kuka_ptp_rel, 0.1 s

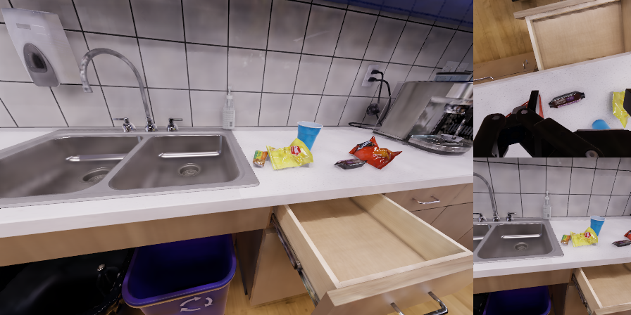R joints -5 -22 -6 -125 -2 102 3, 426 -89 547, -2 0 -100, 24 97 0, 87. Camera 250 407 441, 86 -23 -46, -24 -97 5

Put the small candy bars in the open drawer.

PTP_REL {A1 -0.52, A2 2.23, A3 0.33, A4 -0.62, A5 0.40, A6 2.77, A7 4.61}
